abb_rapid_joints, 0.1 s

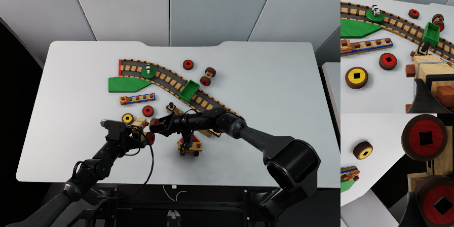R joints 39 106 -57 -84 -44 -80, 252 92 186, 3 90 -44, -67 35 66, 51. L joints -31 55 -15 -35 -7 13, 236 167 185, 73 -35 -59, -21 -93 28, 31. Camera -5 37 954, 37 1 -93, 2 -100 0
T_ROB_R: MoveAbsJ [38.9,105.9,-57.0,-84.2,-44.1,-80.2], vmax, fine, tool0;
T_ROB_R: g_MoveTo 51.4;
T_ROB_L: MoveAbsJ [-30.8,55.3,-15.0,-35.4,-7.3,12.7], vmax, fine, tool0;
T_ROB_L: g_MoveTo 31.2;

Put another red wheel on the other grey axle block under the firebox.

T_ROB_R: MoveAbsJ [40.1,107.4,-58.5,-83.5,-41.9,-82.1], vmax, fine, tool0;
T_ROB_R: g_MoveTo 36.2;
T_ROB_L: g_MoveTo 15.0;
